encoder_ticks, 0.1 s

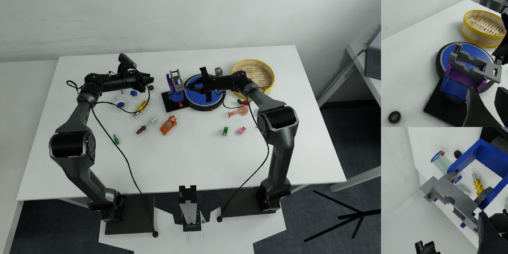R joints 12 115 -83 75 47 22, 454 -36 158, 33 80 -50, -68 -16 -72, 16. L joints 2 101 -79 -70 55 86, 448 138 233, 47 -75 -47, -80 -58 13, 20. Camera -144 -4 924, 46 -1 -89, -6 -100 -1
2180,3359,1108,2901,2580,2297,16,2071,3201,1154,1254,2674,3028,20

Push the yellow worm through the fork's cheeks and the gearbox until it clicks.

2181,3368,1118,2914,2574,2281,0,2071,3201,1154,1254,2674,3028,20
